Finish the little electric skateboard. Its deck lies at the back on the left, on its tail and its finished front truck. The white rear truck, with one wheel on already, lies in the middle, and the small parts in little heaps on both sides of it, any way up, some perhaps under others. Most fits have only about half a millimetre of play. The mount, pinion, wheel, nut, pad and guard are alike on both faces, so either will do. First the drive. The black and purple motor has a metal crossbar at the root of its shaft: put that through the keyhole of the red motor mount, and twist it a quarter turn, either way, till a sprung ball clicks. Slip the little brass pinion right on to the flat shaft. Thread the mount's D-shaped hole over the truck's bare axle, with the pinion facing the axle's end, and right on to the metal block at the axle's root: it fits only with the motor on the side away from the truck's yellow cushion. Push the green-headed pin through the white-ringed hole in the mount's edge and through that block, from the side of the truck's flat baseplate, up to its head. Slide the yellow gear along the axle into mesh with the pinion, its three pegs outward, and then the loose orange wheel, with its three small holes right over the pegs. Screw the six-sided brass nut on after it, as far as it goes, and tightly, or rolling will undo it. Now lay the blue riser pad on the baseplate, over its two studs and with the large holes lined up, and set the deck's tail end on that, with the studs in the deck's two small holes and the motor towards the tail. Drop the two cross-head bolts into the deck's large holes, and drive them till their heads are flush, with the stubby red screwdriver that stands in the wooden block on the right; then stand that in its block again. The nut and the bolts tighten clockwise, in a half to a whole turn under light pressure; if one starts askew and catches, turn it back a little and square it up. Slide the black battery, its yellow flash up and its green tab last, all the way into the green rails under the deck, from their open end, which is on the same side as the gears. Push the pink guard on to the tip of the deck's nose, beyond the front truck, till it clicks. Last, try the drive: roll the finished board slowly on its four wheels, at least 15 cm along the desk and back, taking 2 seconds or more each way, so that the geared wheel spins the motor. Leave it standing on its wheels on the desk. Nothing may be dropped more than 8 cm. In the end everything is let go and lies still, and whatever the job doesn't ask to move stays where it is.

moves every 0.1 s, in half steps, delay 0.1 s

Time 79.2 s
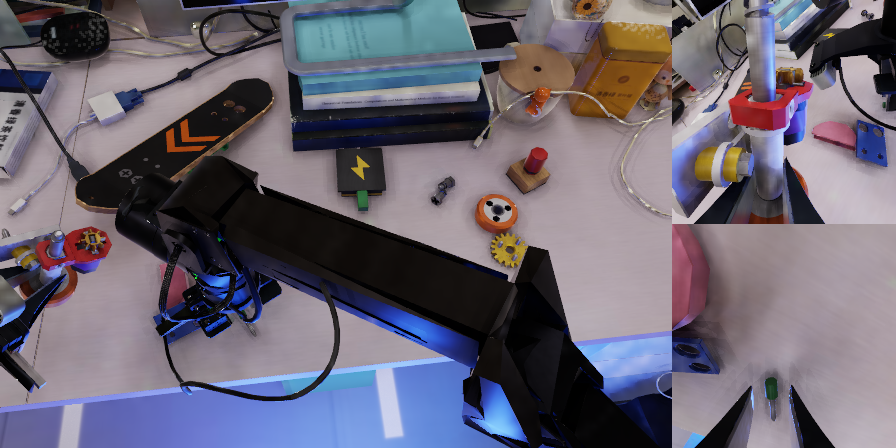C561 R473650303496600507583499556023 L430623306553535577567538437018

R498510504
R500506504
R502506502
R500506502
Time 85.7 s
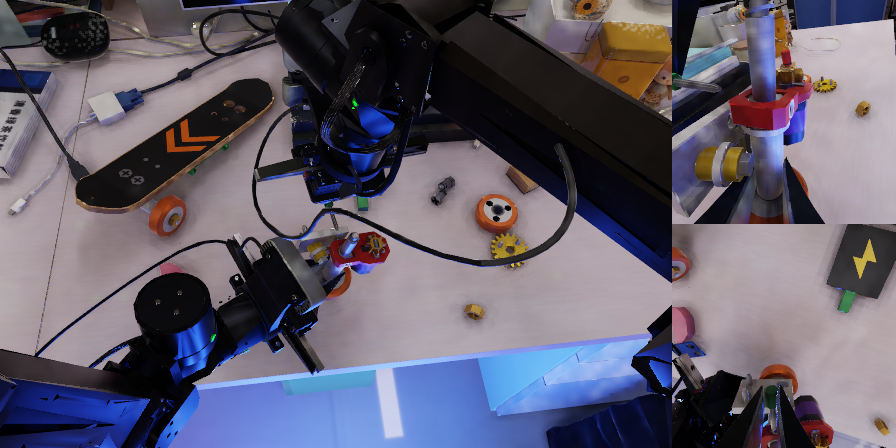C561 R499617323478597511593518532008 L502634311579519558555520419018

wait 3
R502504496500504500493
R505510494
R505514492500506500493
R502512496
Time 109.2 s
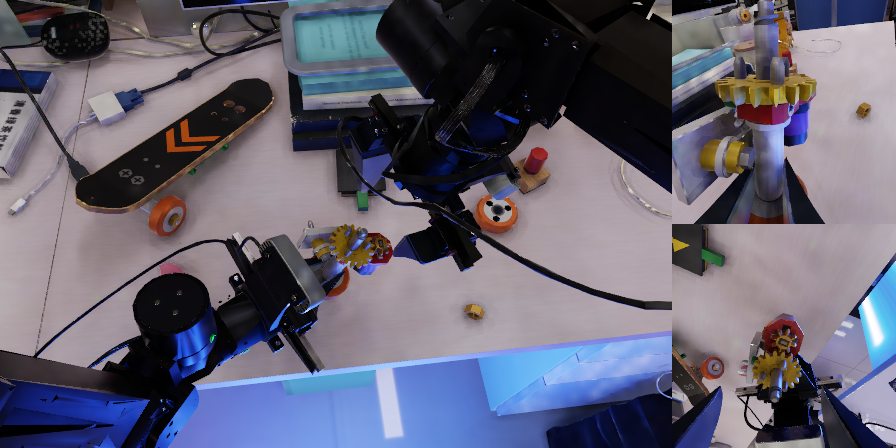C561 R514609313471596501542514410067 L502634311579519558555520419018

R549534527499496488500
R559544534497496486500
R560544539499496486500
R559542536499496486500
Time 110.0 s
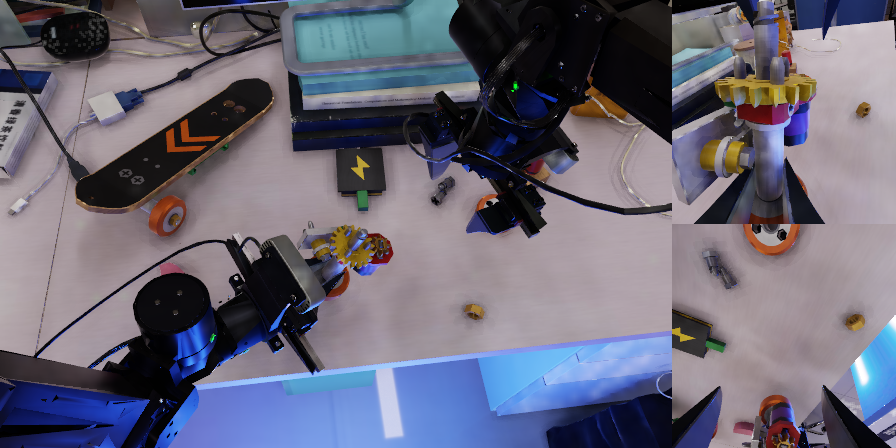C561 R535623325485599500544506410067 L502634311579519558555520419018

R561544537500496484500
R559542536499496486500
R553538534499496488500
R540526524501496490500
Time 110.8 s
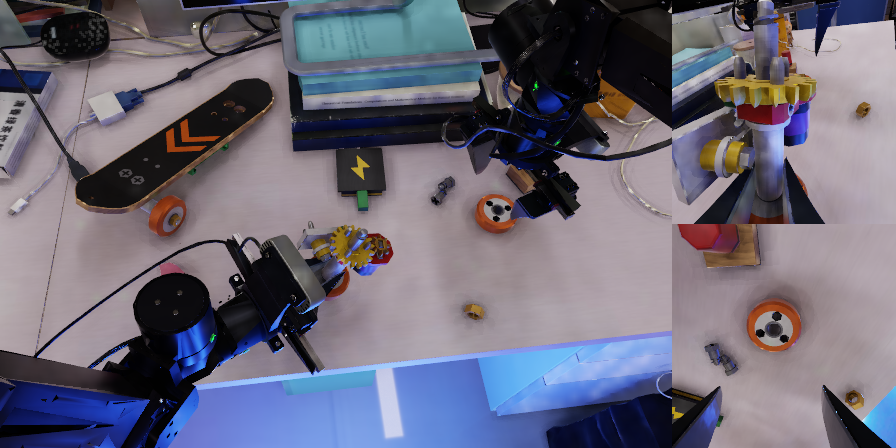C561 R550634335497600499545500411067 L502634311579519558555519419018

R517518510501498494500
R515516510
R513518507
R513516507498498496500
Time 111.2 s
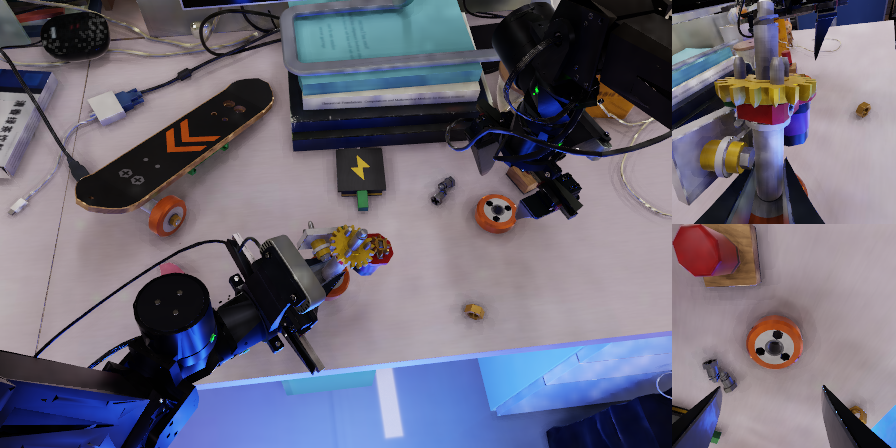C561 R552637336499600500545500411067 L502634311579519558555519419018

R514516505
R512512505
R508508505
R506506501
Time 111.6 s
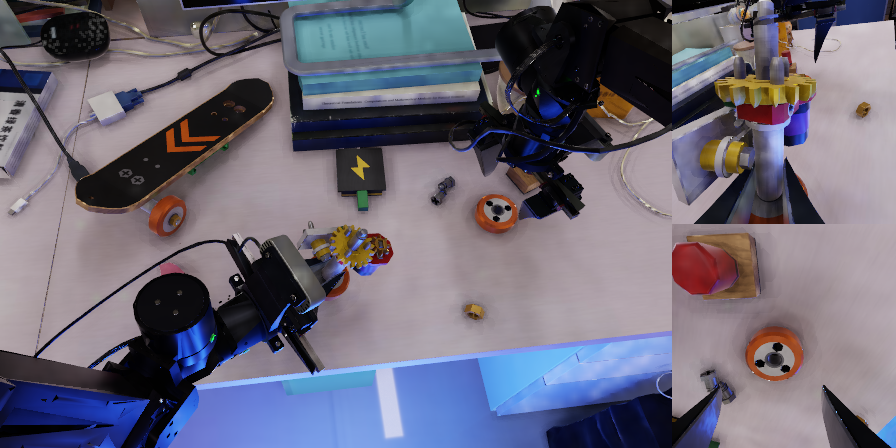C561 R554638337499600499545499411067 L502634311579519558555519419018

R504504500
R504504500
R504504500
R504504500
hold
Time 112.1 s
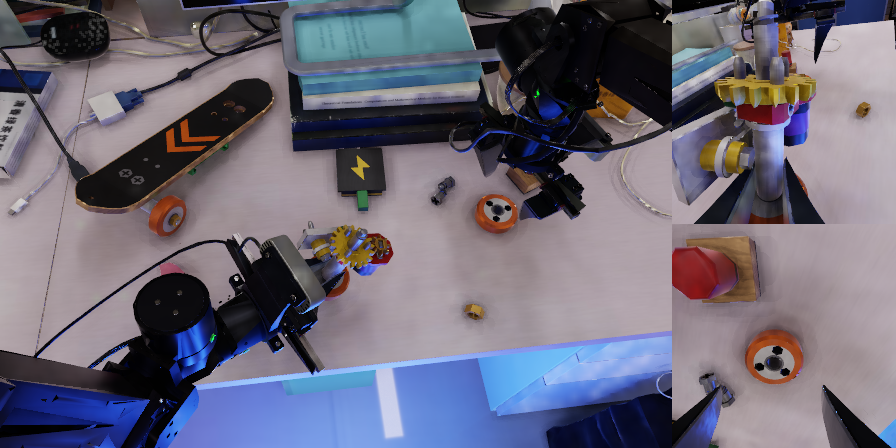C561 R554639337500600499546499411067 L502634311579519558555519419018

hold
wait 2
R500520500
R500534500496500500500
R500540500
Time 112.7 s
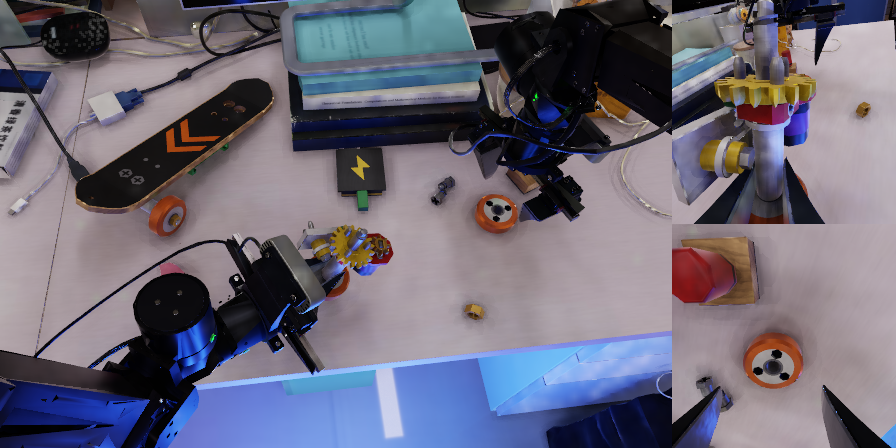C561 R554642337501600498546498411067 L502634311579519558555519419018

R500524500
R500518502
R500518502
R498520500
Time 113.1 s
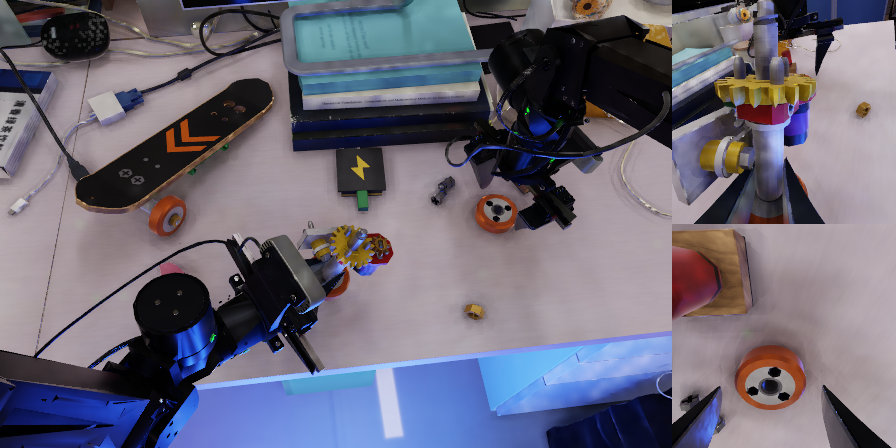C561 R555647337501600497546497411067 L502634311579519558555519419018

R498518500
R498516500
R498512500
R500512500
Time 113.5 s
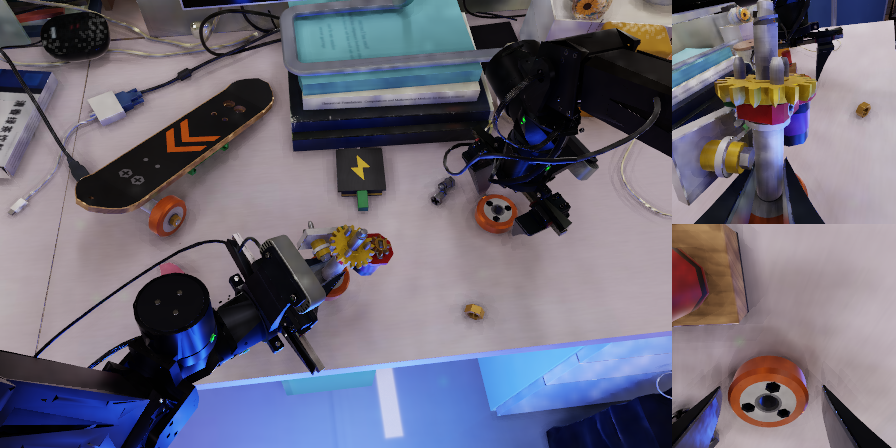C561 R555650337501600497546497411067 L502634311579519558555519419018

R500512500
R498510500
R498504500
R498502500498500500460
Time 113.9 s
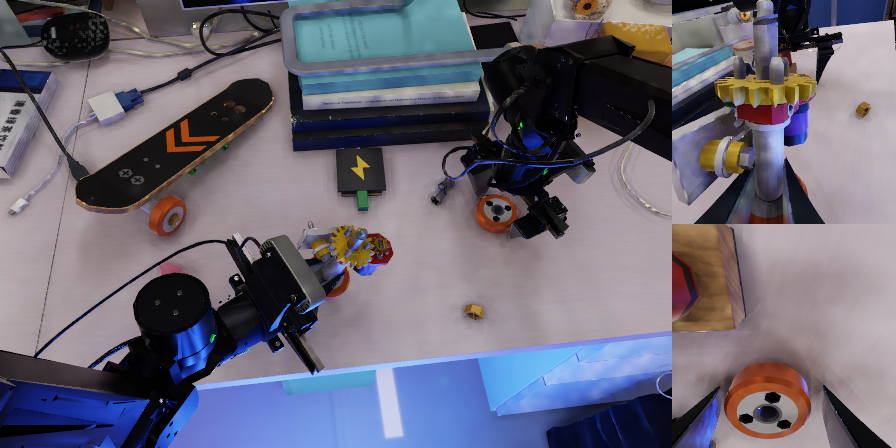C561 R555651337501600497546497411067 L502634311579519558555519419018

R498500498498500500460
R500500496498500500460
R500500496498500500460
R500500496498500500460
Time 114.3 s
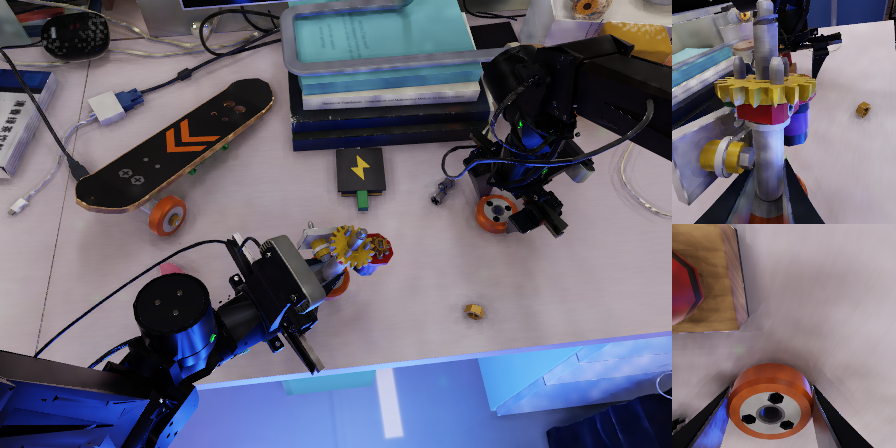C561 R554651337501600497546497411054 L502634311579519558555519419018

hold
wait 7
R490464495500502502490
R483428490500502504490
R452410475501508510490
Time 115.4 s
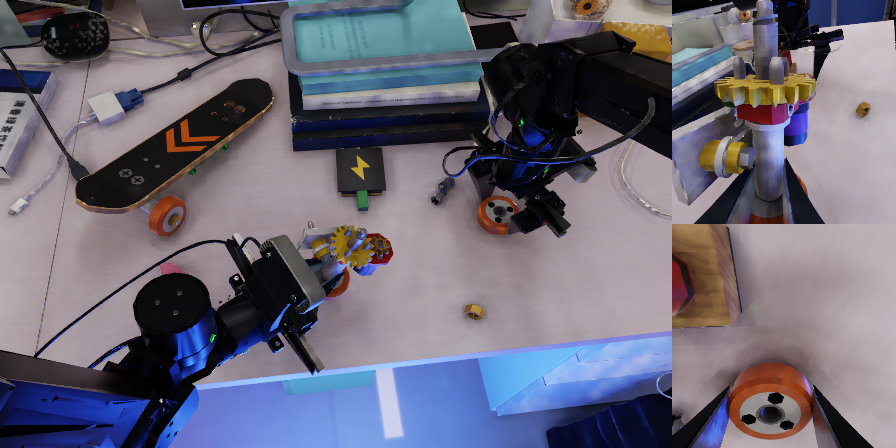C561 R554646336501600494546494411054 L502634311579519558555519419018

R428412462502512516490
R413422451500516520490
R415424451500518520490
R416422453502520520490
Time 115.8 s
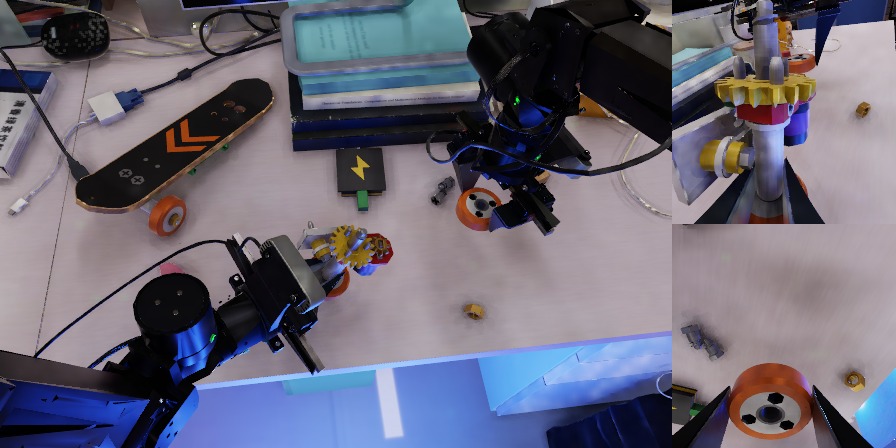C561 R540631327491599494540498408054 L502634311579519558555519419018

R416422453502518520490
R414422453500518520490
R414420453500518520490
R415420451500520520490
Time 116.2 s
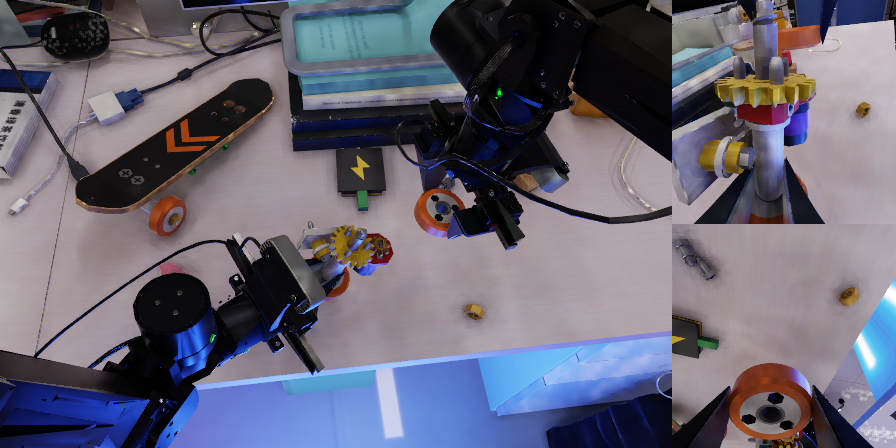C561 R524618318480598496531502405054 L502634311579519558555519419018

R417420451500520520490
R437450465498514516490
R462480482499510510490
R479496494501508506490
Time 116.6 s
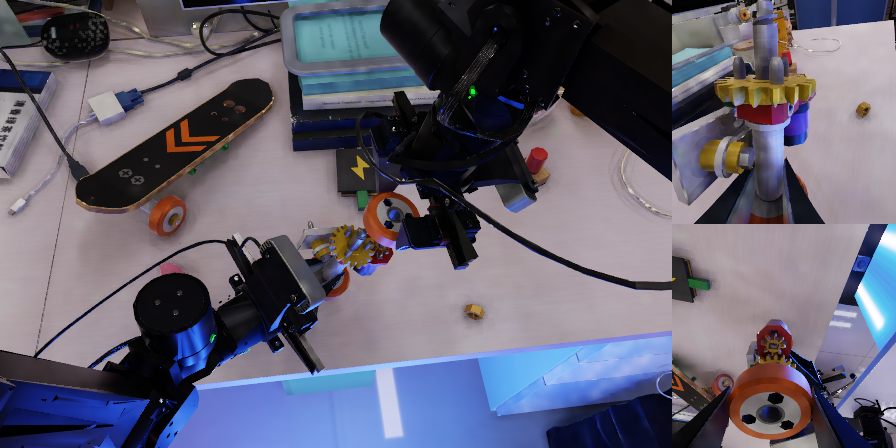C561 R513609311472596496523503403054 L502634311579519558555519419018

R480496498503504506490
R478494498503502506490
R478494500503504506490
R478494498503504506490
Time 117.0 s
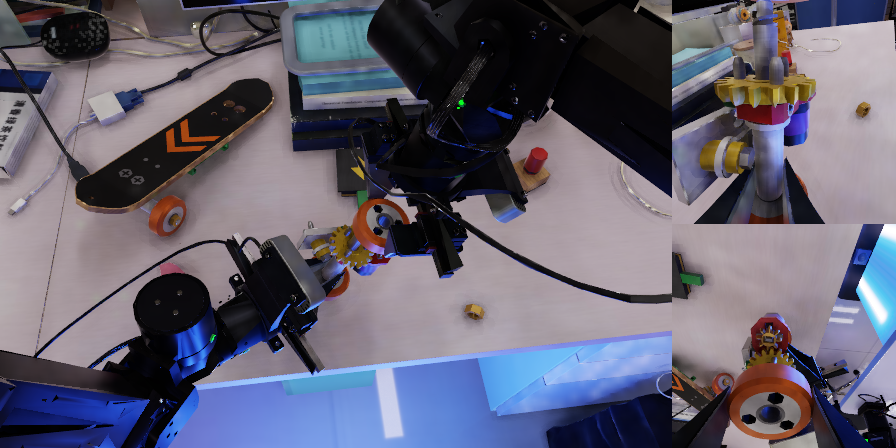C561 R511609310471596497521503402054 L502634311579519558555519419018

R480494498503502506490
R486492501503502506490
R492490503503502506490
R492490503503500506490
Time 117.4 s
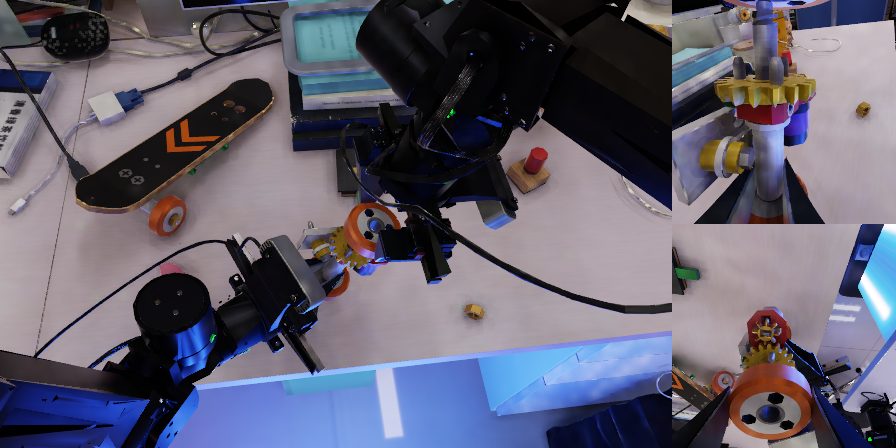C561 R509610309470595497520503402054 L502634311579519558555519419018

R492490503
R492492503
R496494502
R498496500
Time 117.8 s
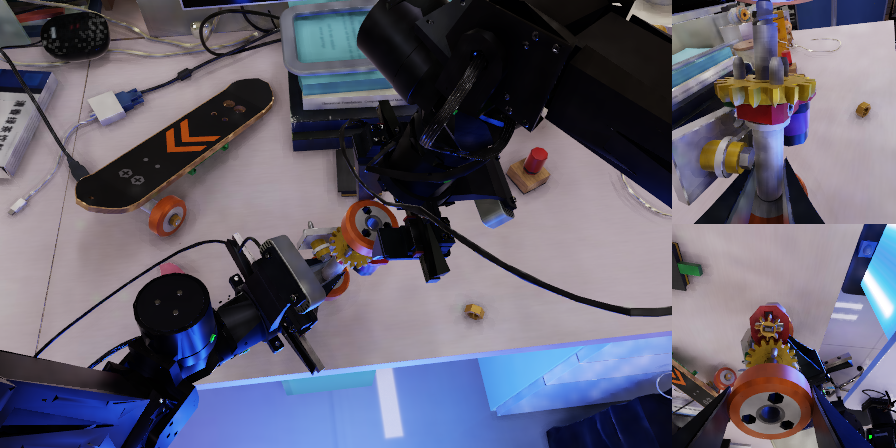C561 R508609309468595498520505402054 L502634311579519558555519419018

hold
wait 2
R498506502502496500490
R498510504502492500490
R498508504502494500490
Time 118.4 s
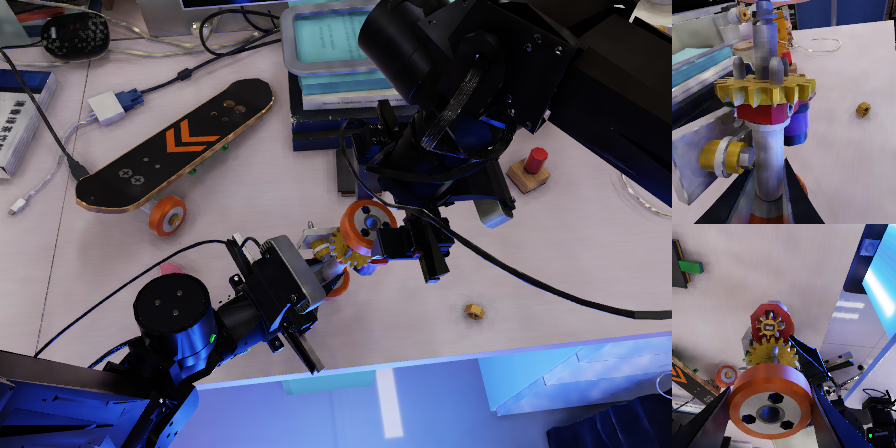C561 R508609310468595499521506402054 L502634311579519558555519419018

R498506504
R500506502
R500506502
R500506502
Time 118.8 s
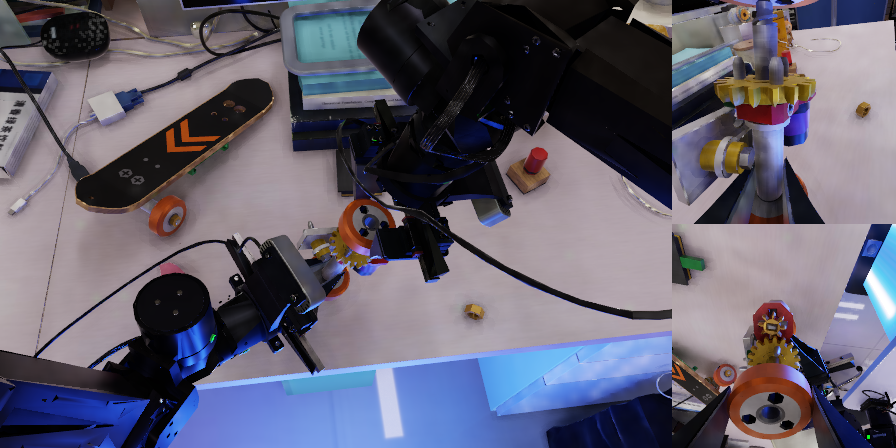C561 R508609310467595499522506403054 L502634311579519558555519419018

R500504502
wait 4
R500504500
R498508500500498498490
R498512502
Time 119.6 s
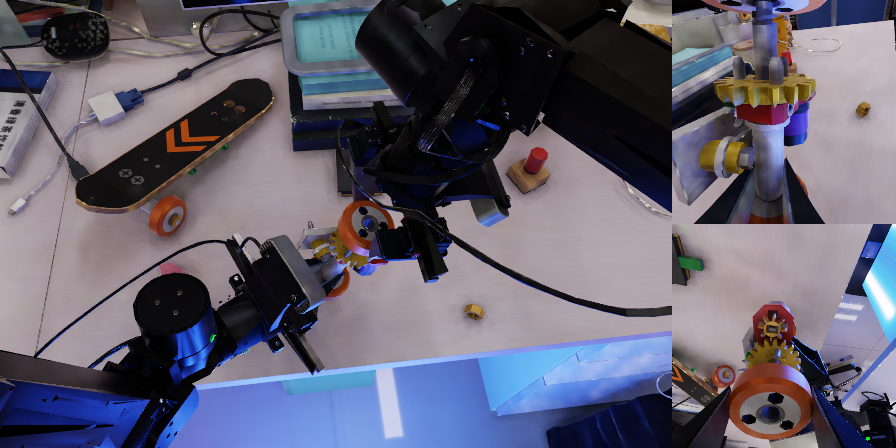C561 R508610310468595498523506403054 L502634311579519558555519419018

R496514502
R496514500
R494514499
R496510500
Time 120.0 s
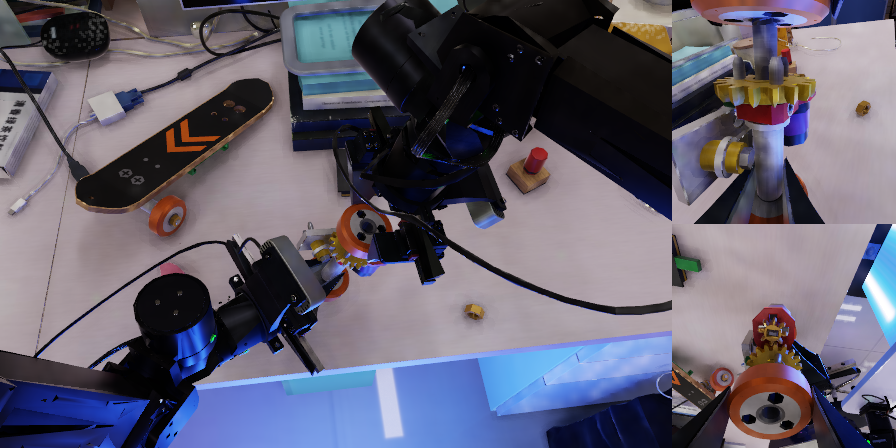C561 R507613310468595498523506403054 L502634311579520558555519419018

R498504500
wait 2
R496506500
R496512500
R494514499
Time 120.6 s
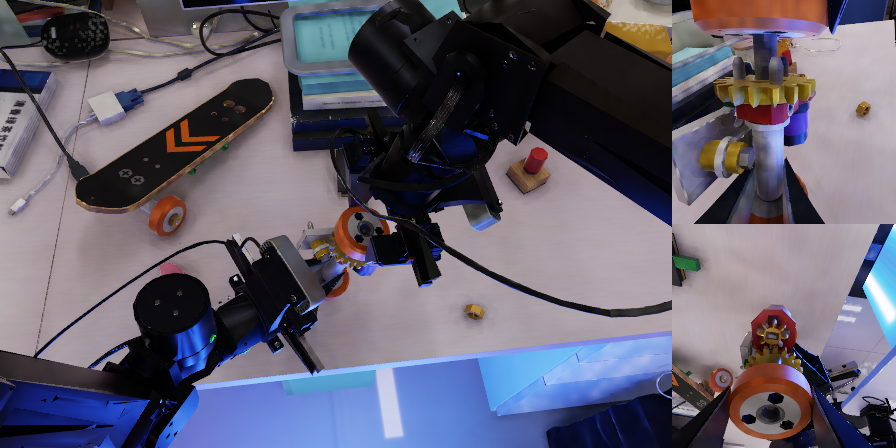C561 R507614310468595498524506403054 L502634311579519558555519419018

R494514499
R496510500498506500490
R496506500496512502490
R498504500498506502490
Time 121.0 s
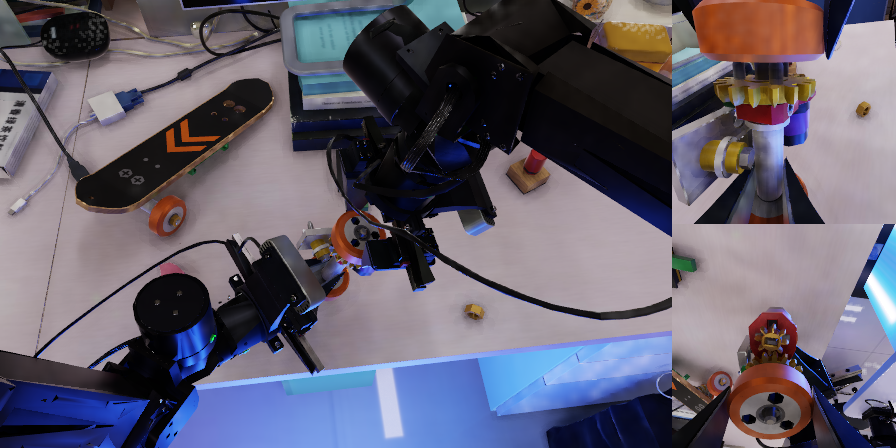C561 R506615310468595498521505402054 L502634311579519558555519419018

R498504500500500500490
R500502500504492500490
R500502498506486501490
R498502498504486500490
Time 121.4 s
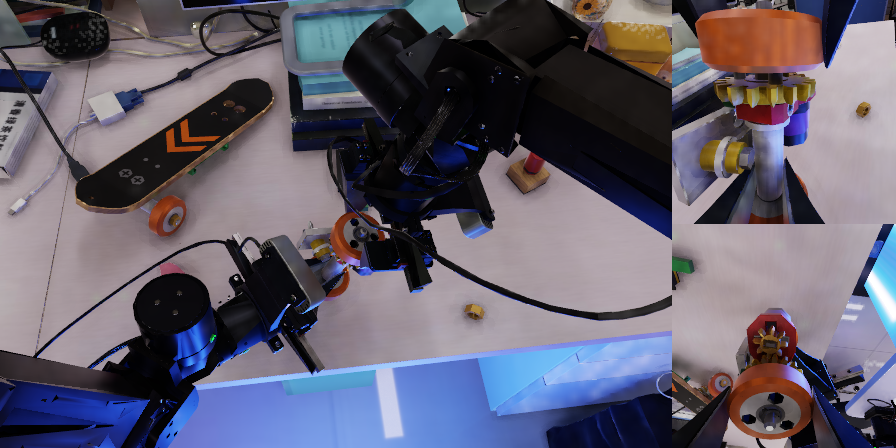C561 R506616310468595498524506403054 L502634311579519558555519419018

R498500498504492500490
R496506498500500500490
R496510500498506500490
R496512500498508500490
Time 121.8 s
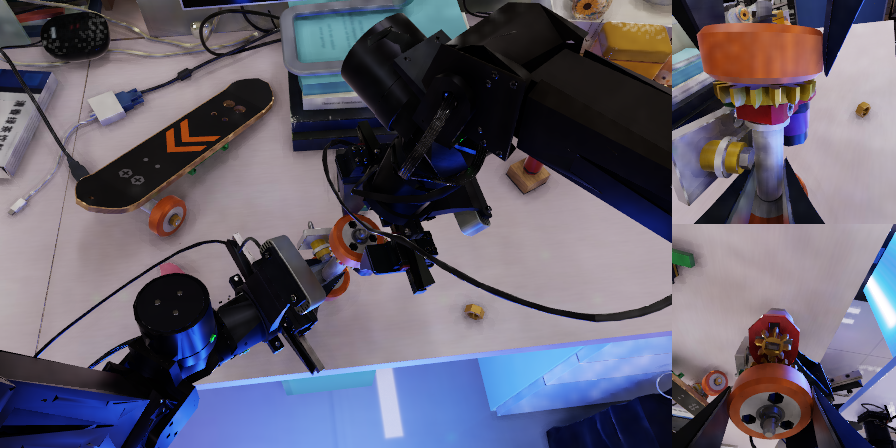C561 R505617310468595498526507404054 L502634311579519558555519419018

R496508500
R496504500
R498502500
R498504500
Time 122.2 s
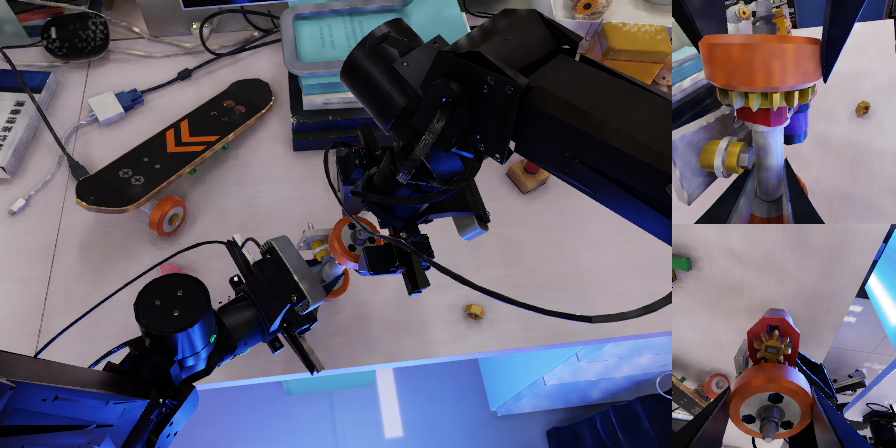C561 R505618310468595498524506403054 L502634311579520558555519419018

R498502500
R498502500
R498502498
hold
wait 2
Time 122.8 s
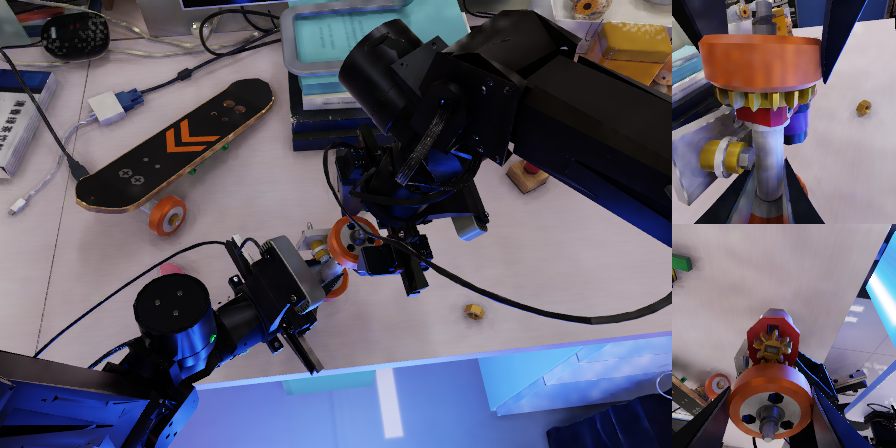C561 R505618310468595499523507403054 L502635311579520558555519419018

hold
R498500498500500500514
R498500498500500500508
R500500498500500500506
R504498502 L498508500
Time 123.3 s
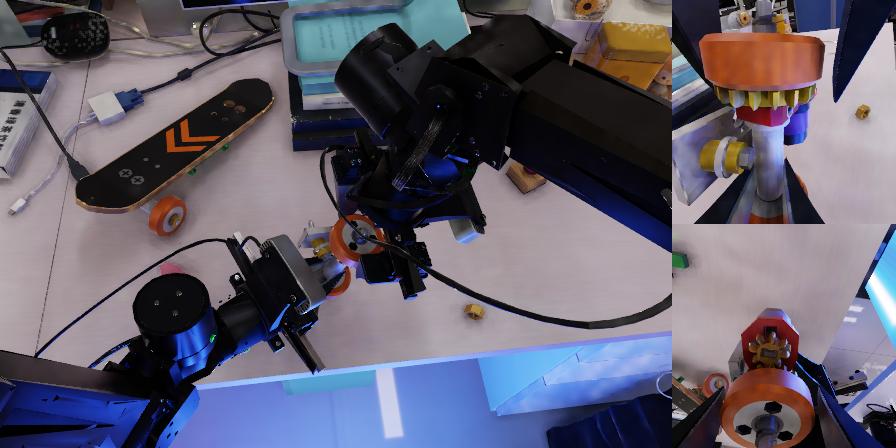C561 R504618310468595498524507403062 L503633311580517558555520419018

R504498504 L496510500
R504498502 L496510500
R516462502 L496508500
R528426501498498500500 L498506500
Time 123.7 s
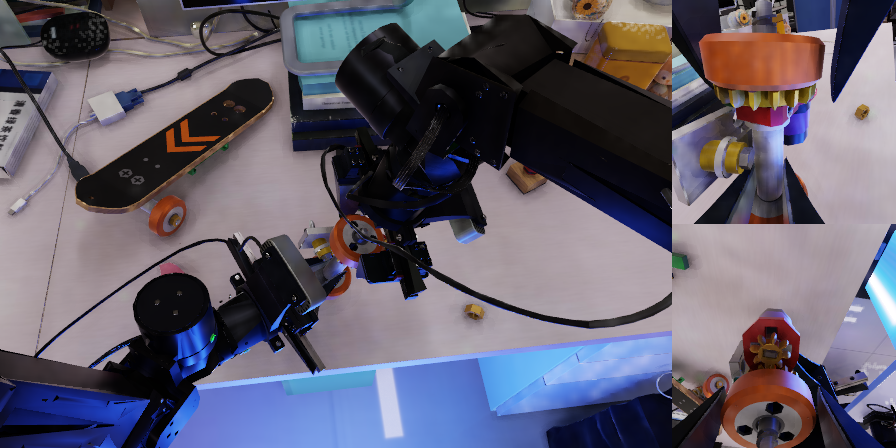C561 R505617310468595499523506403062 L503634311580518558554520418018

R549452497496482502500 L498504502
R561498490494466501500
R561536490492458501500
R555542492494454503500
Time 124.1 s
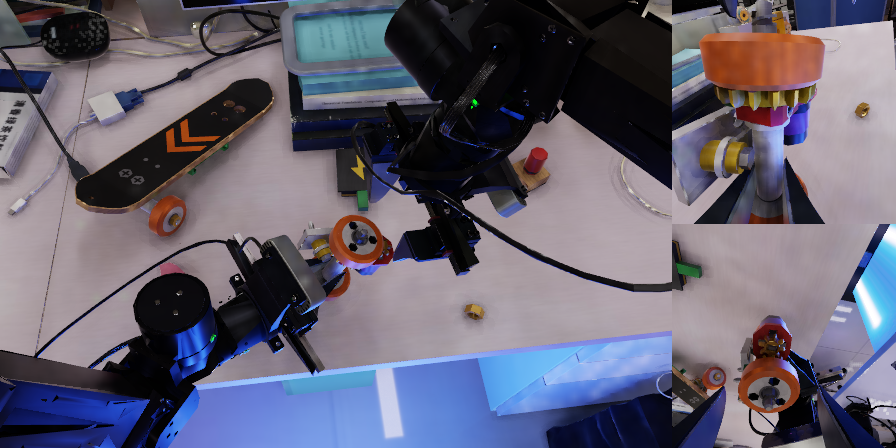C561 R515613310468594491536503407062 L502634311579519558555519419018

R553542492495452506500
R553544493495452508500
R553548493493452505475
R553548493493452505475
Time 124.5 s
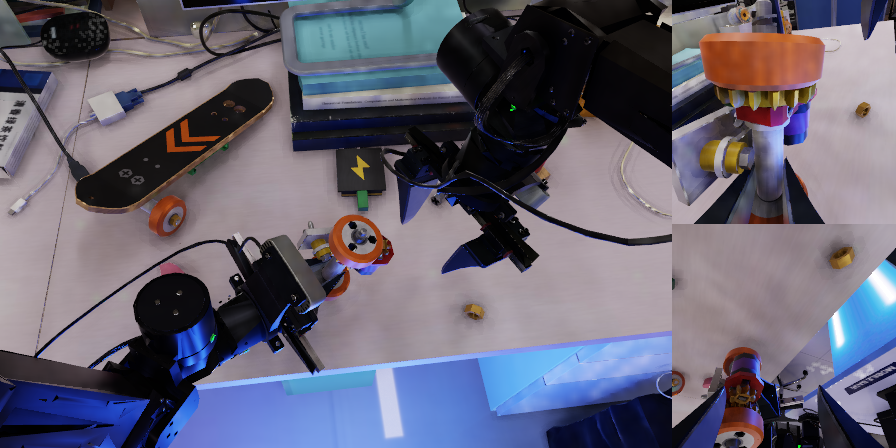C561 R526621310469593479560502420051 L502634311579519558555519419018

R555548492493452505486
R553546490493452507500
R533528491495468506500
R531524491496472504500
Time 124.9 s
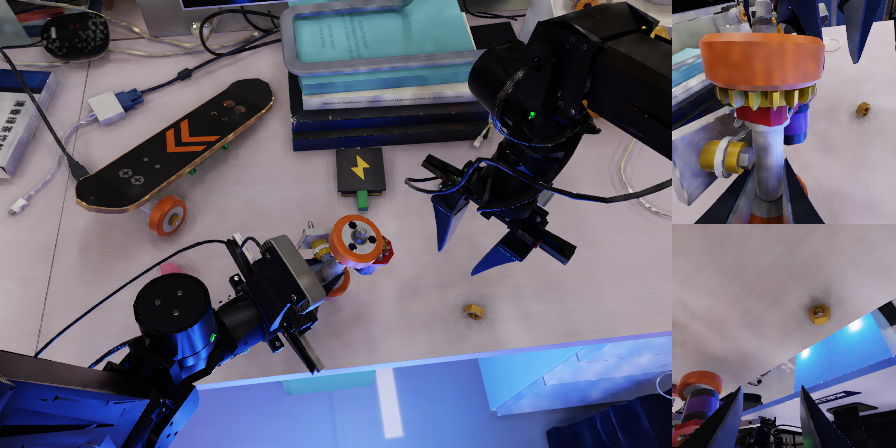C561 R535630310472591468578502437038 L502634311579519558555519419018

R533526493496470504500
R537532492494472501500
R525520493496480500500
R517516492494484499500
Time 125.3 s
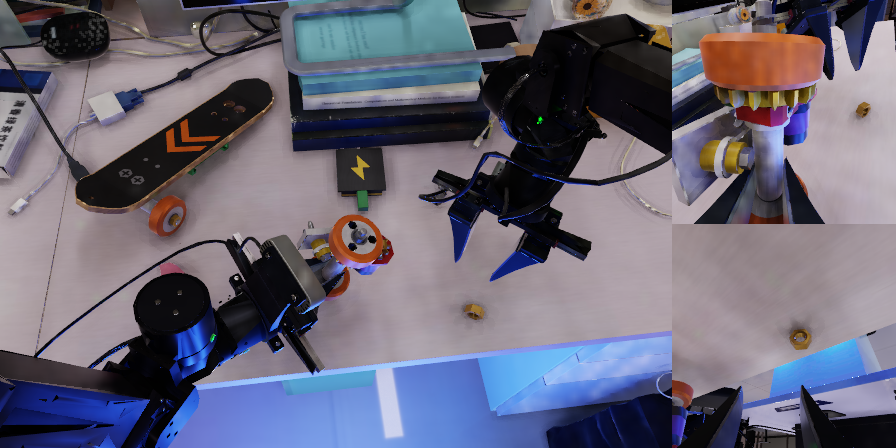C561 R541634309476590463586502449038 L502634311579519558555519419018

R513518489492486499500
R513520489492488497500
R513516491494490497500
R513514489494492497500
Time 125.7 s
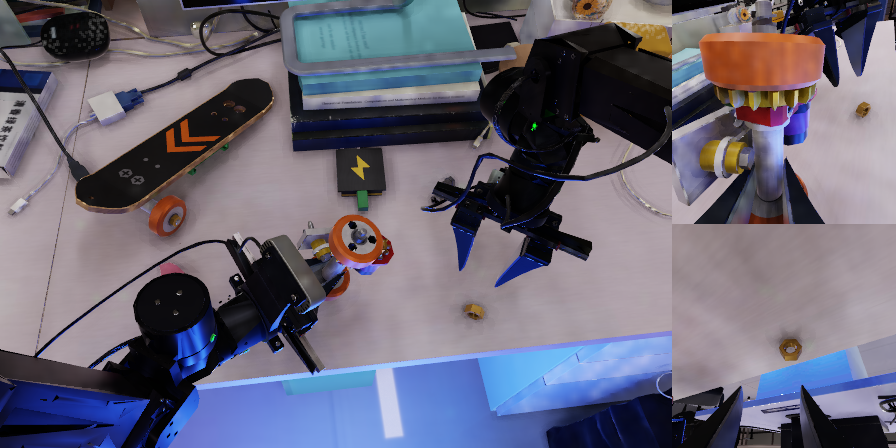C561 R542637308479589459589501455038 L502634311579519558555519419018

R513514489492492497500
R511514489492492499500
R509512491494492499500
R507506493496494500500
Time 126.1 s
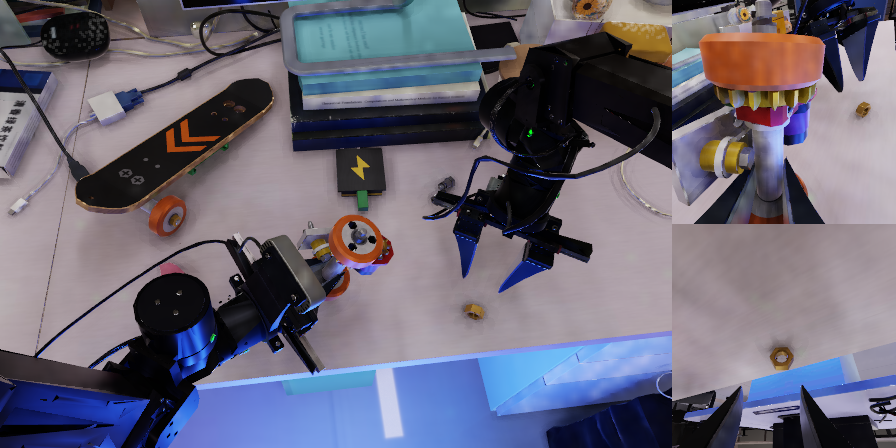C561 R544640308481588456591499458038 L502634311579519558555519419018

R507502493
R505502492
R505502492
R505500494
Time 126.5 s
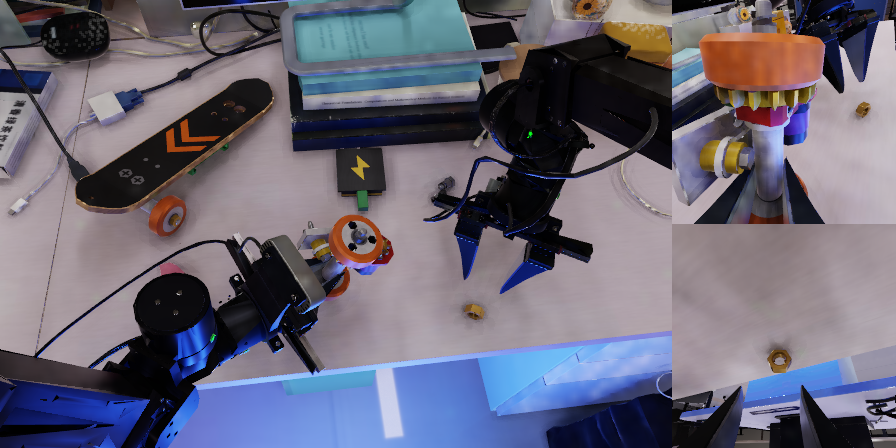C561 R544640307481588456591499459038 L502634311579519558555519419018

R503500494
R503500494
hold
hold
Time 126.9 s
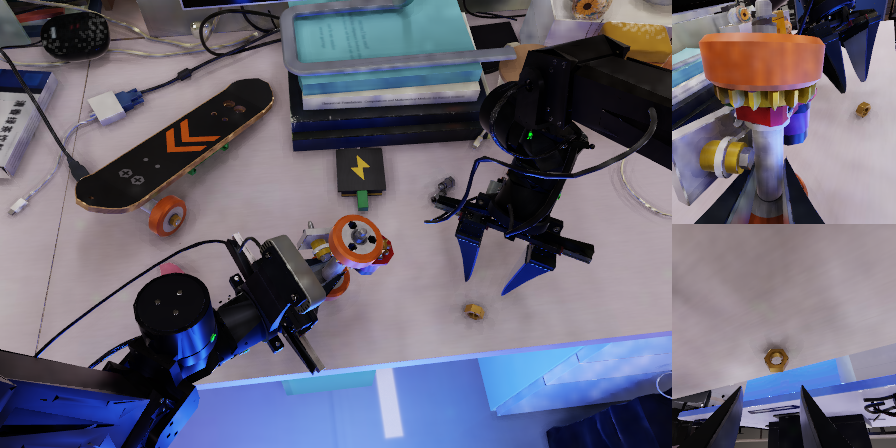C561 R544640307482587455592498460038 L502634311579519558555519419018

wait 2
R499516492
R496528483500498498500
R493528487
R491522493
R492516495
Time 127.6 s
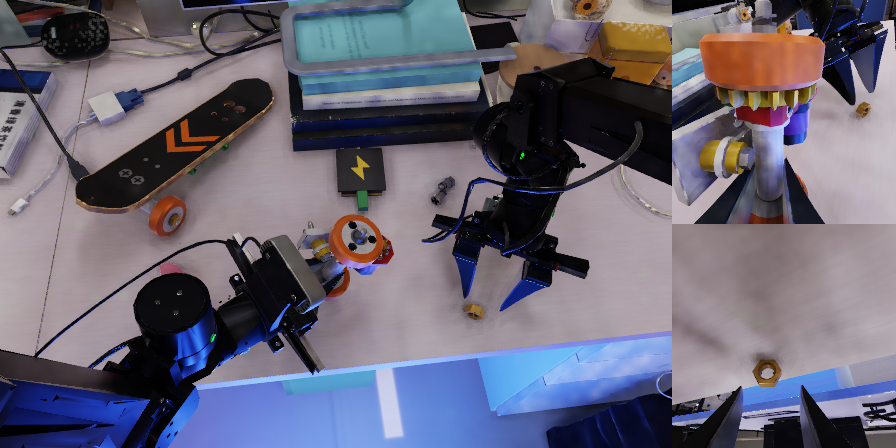C561 R544645303483587453592497461038 L502634311579519558555519419018

R492512497
R492510499504500502500
R492510499
R494510499
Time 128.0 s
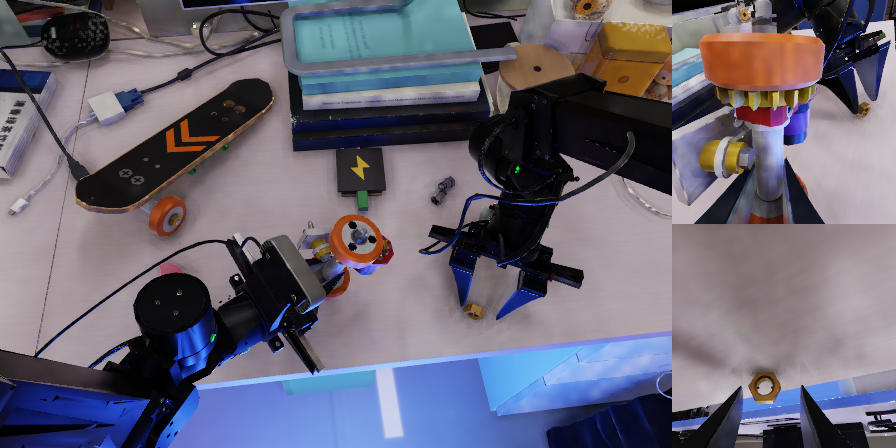C561 R544648302484587453592497462038 L502634311579519558555519419018

R492510499
R494506501
R494502501
R494500501
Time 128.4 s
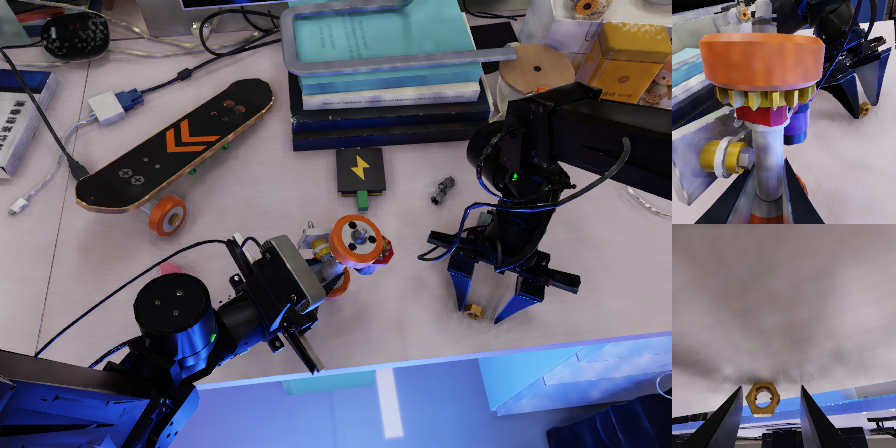C561 R544650302484587454592497462038 L502634311579519558555519419018

R494498501502502502462
R494498503502502502462
R494498503502502502477
R496498504502500500479
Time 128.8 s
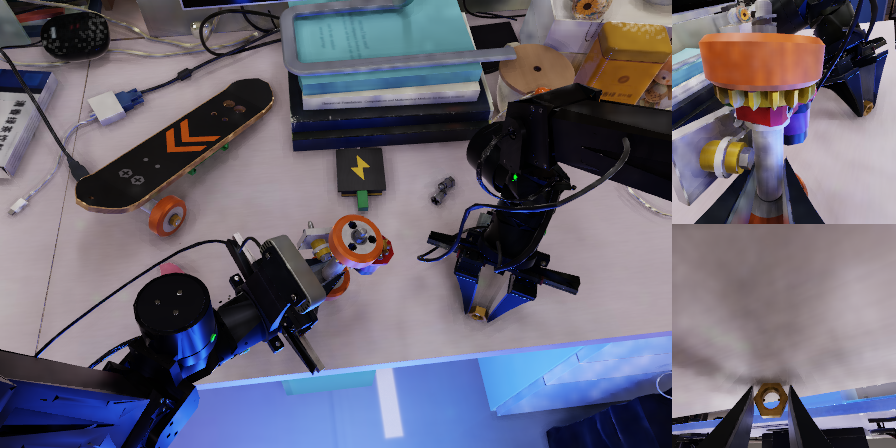C561 R543650302483587454592497461022 L502634311579519558555519419018

R496498502502500500479
R498498502502500500479
hold
hold
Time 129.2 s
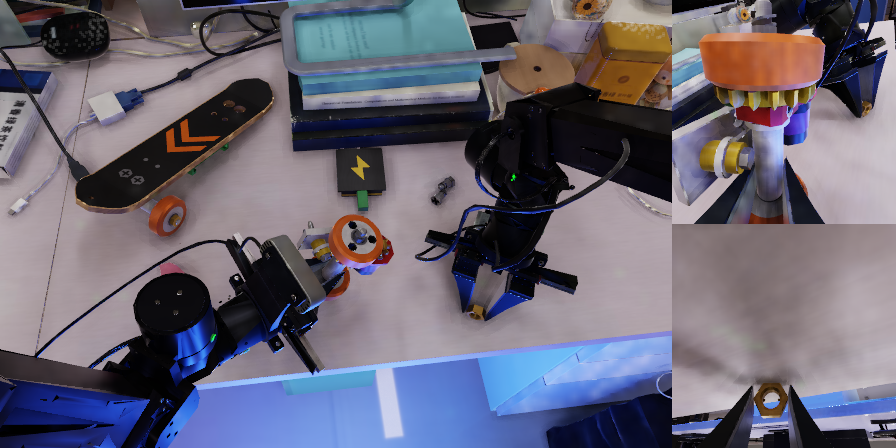C561 R543650302483588455592498461022 L502634311579519558555519419018

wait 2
R500496500515500494490
R500492502530500487490
R499494506538500482490
R503500508540502480490
